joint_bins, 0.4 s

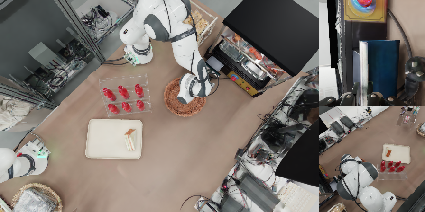R joints 1 26 -6 -132 79 106 -68, 463 192 103, 2 94 -34, 0 -34 -94, 12. Camera 525 -410 1214, -14 16 -98, 75 67 0

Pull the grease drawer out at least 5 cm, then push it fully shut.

130 128 130 128 131 130 128 0
